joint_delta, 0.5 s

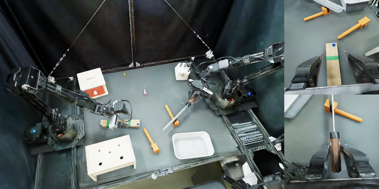R joints -37 -31 70 48 47 -100, 10 -261 65, -31 49 -82, 85 53 0, 24. L joints 1 -9 63 31 -19 -17, -30 122 62, -16 -76 -62, -96 26 -6, 58. Camera -510 150 905, 60 -13 -79, -22 -97 -1

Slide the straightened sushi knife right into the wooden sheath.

R500500500500500500484 L529557500504425499501
